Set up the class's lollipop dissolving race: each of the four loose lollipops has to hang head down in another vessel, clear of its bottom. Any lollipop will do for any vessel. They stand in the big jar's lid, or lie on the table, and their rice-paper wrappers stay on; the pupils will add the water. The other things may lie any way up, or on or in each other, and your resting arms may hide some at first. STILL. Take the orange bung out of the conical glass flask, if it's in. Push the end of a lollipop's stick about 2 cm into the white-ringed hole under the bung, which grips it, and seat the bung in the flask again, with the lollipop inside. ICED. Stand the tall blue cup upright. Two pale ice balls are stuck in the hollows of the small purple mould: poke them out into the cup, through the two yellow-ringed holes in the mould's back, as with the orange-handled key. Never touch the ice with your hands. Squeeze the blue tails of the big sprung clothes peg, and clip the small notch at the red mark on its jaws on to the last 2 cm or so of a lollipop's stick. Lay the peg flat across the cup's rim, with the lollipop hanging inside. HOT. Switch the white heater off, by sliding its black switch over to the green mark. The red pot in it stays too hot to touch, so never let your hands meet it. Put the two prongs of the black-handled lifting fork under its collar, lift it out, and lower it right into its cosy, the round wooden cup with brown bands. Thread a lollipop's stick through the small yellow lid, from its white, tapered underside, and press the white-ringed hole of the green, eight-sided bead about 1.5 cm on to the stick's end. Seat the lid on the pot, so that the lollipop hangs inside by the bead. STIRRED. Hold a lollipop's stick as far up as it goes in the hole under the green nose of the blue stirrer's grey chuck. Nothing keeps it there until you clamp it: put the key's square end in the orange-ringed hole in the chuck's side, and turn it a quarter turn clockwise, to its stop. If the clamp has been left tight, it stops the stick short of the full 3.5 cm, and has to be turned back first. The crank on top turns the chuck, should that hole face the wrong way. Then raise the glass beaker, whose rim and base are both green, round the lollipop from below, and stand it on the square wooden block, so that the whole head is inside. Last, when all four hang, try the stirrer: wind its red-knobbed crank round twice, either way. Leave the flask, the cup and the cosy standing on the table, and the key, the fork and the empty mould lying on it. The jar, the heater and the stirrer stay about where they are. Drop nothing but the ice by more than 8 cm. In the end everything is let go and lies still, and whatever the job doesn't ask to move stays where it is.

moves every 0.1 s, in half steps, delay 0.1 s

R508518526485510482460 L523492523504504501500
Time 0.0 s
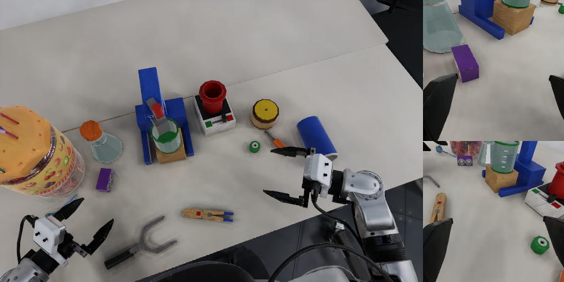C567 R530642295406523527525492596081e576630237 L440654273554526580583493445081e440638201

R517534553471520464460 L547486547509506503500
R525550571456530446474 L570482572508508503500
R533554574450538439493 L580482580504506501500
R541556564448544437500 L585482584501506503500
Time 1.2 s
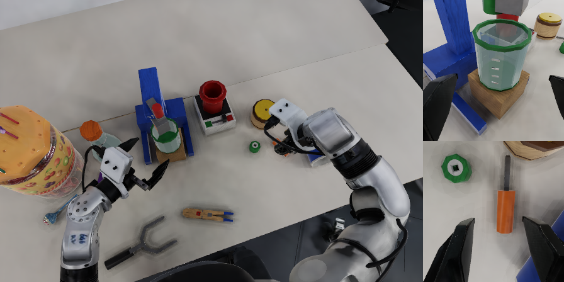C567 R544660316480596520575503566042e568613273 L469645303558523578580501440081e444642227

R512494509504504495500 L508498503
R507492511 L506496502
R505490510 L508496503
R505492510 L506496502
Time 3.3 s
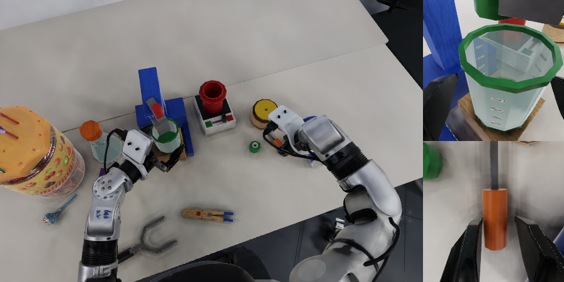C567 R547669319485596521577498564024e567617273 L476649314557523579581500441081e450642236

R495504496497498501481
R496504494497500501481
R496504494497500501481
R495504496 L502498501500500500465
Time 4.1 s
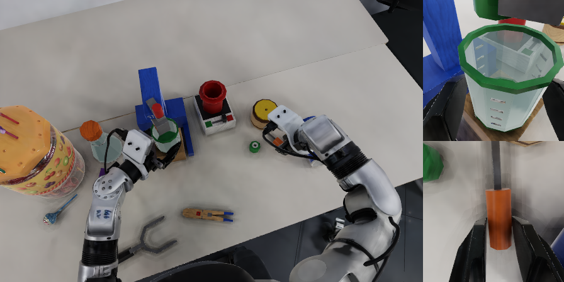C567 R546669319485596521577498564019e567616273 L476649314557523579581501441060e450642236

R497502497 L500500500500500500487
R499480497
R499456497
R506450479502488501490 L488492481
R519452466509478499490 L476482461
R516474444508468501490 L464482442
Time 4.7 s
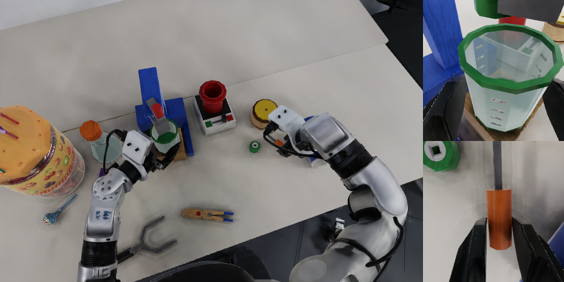C567 R547665314483597516575502567019e569614272 L475649313557524579581501441060e449642235

R506482443509466503490 L462484435
R498484459511470504490 L459486432505500498490
R495482479514478503490 L454486432507500498490
R495482496515484501490 L457484442507500498490
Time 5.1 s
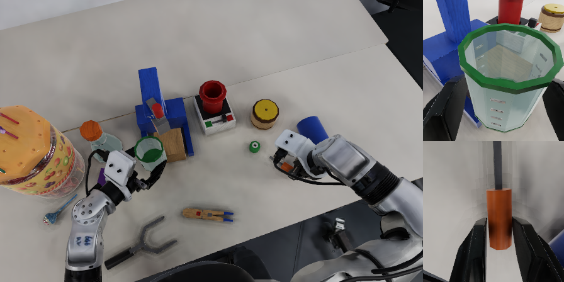C567 R549666301479597511562504578019e577610263 L468649301556525579582501442060e445643224

R500484506511490500490e507474492 L465498449507500498490
R503484516511496498490e503478499 L471512456
R505488515507500498490 L476522461503498499490
R504492512507500498490 L477518470
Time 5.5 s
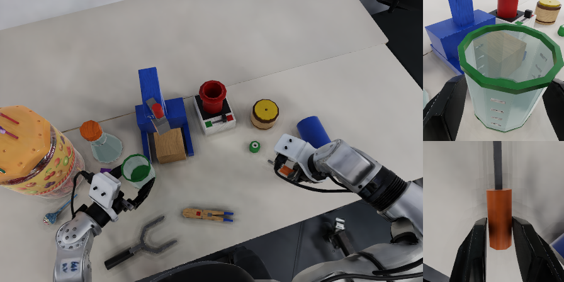C567 R548665299478597512558503582019e578607261 L463651292556523580582501442060e444644215

R506490513507500498490 L480516478
R508490513508500496490 L482516481501496503490
R504492512505500498490 L485514482
R502494507 L485514482
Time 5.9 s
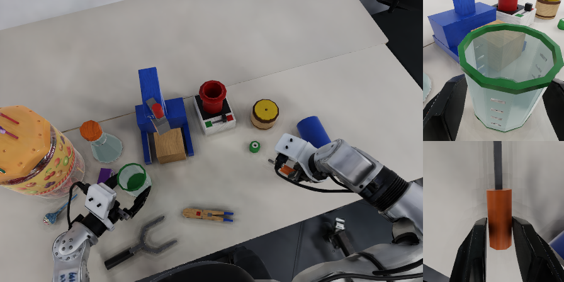C567 R549664300478597514558502582019e578607261 L460653289555522580582501443060e445644211

R502496505 L486512484
L486512484
L488514485497498501490
L488512485
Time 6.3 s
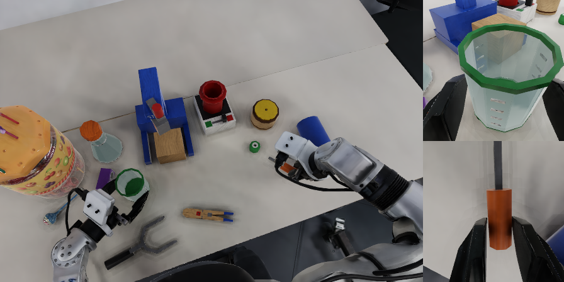C567 R549664301478597515558501582019e578607261 L459655287555522581583501444060e445644208

L491508490
L492506493
L493504495
L494504494
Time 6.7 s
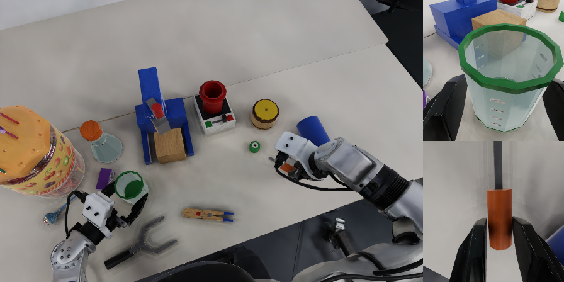C567 R549664301478597515558501582019e578607261 L458656286554523581583501444060e445644207

L494504494
L494504494
L497502497
hold
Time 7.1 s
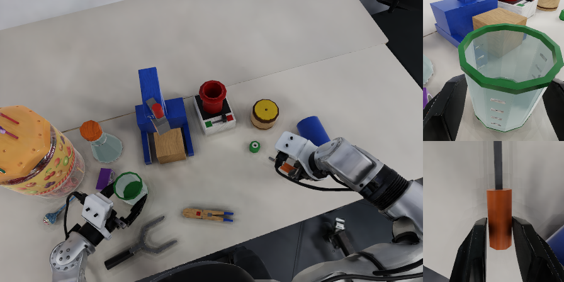C567 R549664301478597515558501582019e578607261 L458657285554523581583501444060e445644207

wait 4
R501516498500504500490 L498510499
R503530499500508500490 L498524499
R503532499502506501490 L500528500498500499490
R503528497 L504528501
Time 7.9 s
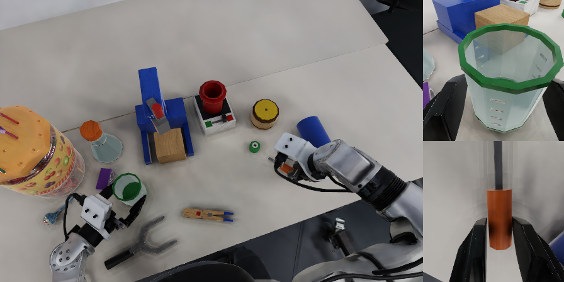C567 R549666301479596515560501580019e578608261 L457659285553523581583501445060e446644207

R500516500 L504520501
R496508499 L504516501
R496504499499500502526 L506508502
R496502499499500502526 L506504502
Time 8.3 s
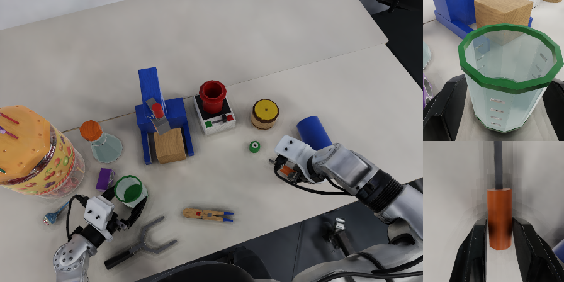C567 R550668301479597516560500580021e578610261 L457662285553524581584501445060e447645207

R496502499499500502521 L506502502
R496504499 L506502500
R496502499 L506502500
L506500500
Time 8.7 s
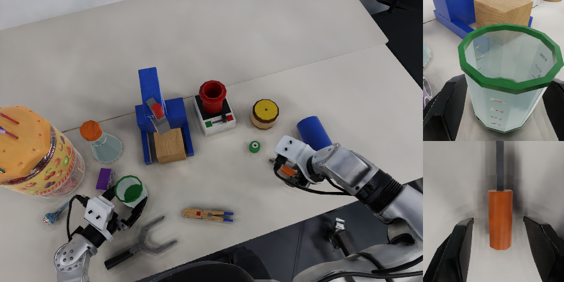C567 R549669301479596516560500580044e578610261 L457662285553524581583501445060e447645207

L504502501
L504500501500502500522
L502502501498500499522
L500502500498500499516
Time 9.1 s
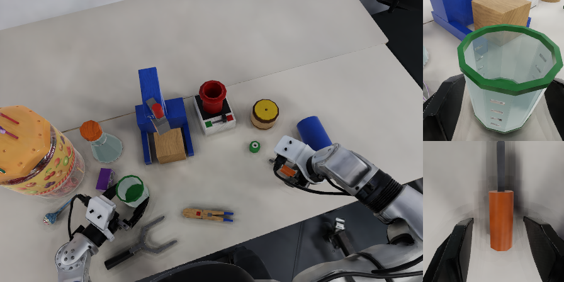C567 R549669301479596516560500580044e578610261 L458662285554524581583501444071e447645208

hold
hold
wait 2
R503474497 L489490483
R508448495 L480480467
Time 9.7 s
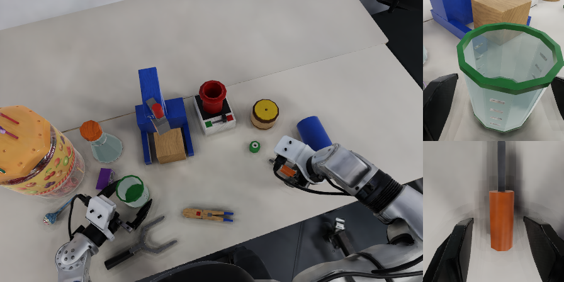C567 R549668301479596516560500580044e578610260 L458662285554525581583500444080e447644207

R496428499509506505537 L471470456
R477424504517512512537 L469464457
R432456518533518527524 L471466462
R398488529544522537506 L474470467
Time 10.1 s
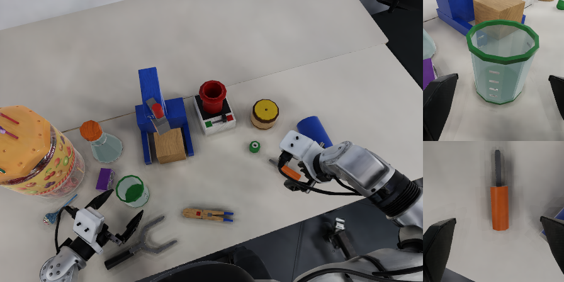C567 R548659301476594523564498577078e579608258 L453659278554525580583500444080e445642201

R378512526543524539500e474612490 L482480479
R385514524542526530500e460596492 L489488490
R379512516535528526500 L494494498
R371514509531530526500 L494498498
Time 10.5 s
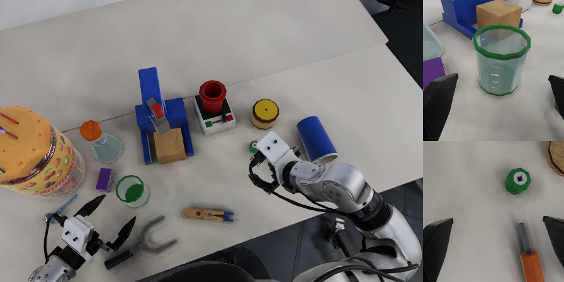C567 R528660306463578551576494564081e574626256 L451656275554524581583500444080e444640198

R373506503527530520500 L494498498
R377504500524532515500 L496500499
R377494498523534513500
R377492494519536511500
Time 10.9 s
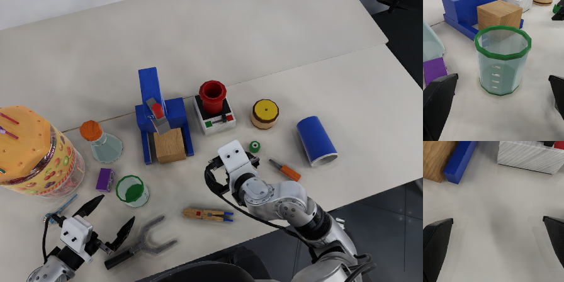C567 R505661307465563569588498547081e556642256 L451656274554524581583500444080e444640198

R384486490516534508500
R390482488517532506500
R409482488516524504500
R446488491510514502500e445496493 Le500500500
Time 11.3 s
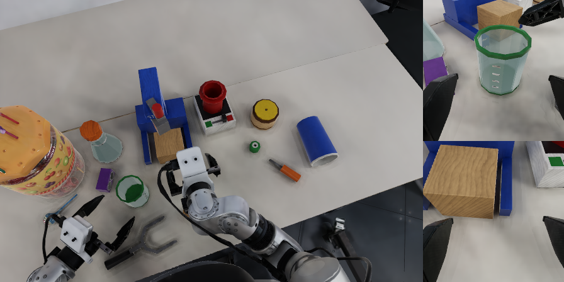C567 R486659306478555581596500526081e535647254 L451656274554524581583500444080e444640198

R454486492510510502500
R465486490508504503500
R468486488505500504500
R484490490503496503500
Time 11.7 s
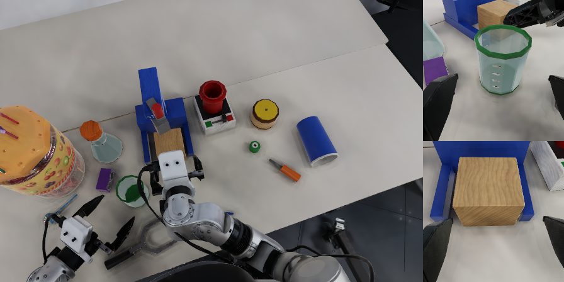C567 R480658306485552584598498518081e527647253 L451656274554524581583500444080e444640198

R483488489503494503500
R482488491503494503500
R484488492503494503500
R486490493503496503500
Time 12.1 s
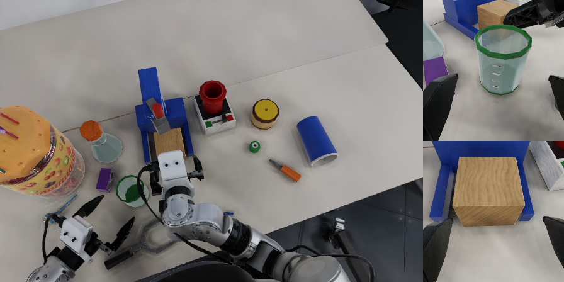C567 R480658306485551584598498518081e526647253 L451656274554524581583500444080e444640198

R489492494
R495496496
hold
hold
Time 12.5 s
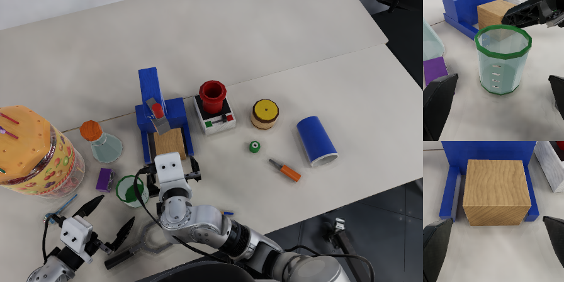C567 R478657305483550585598499520081e526646253 L451656274554524581583500444080e444640198

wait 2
R497508514
R496518528
R495526538
R500530542500502500500
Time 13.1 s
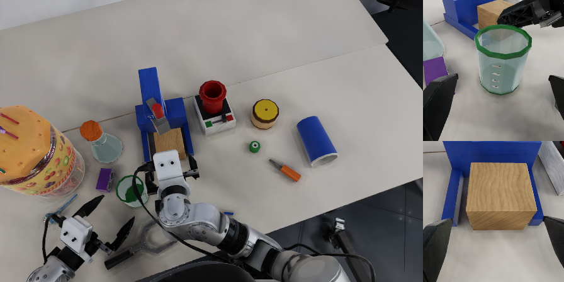C567 R477658308483550585598500520081e525646254 L451656274554524581583500444080e444640198

R500524536
R502520530
R502512518
R504506512
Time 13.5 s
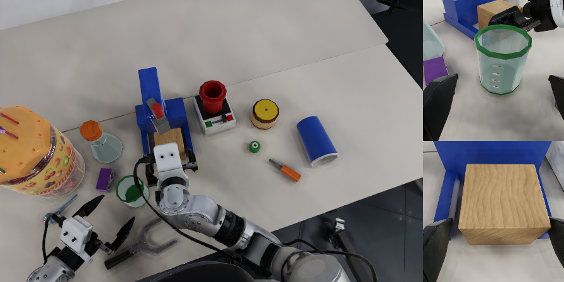C567 R476662312482550585598500520081e525645257 L451656274554524581583500444080e444640198

R505502508
R506500506
R504500506503502499474
R507500505503502499474
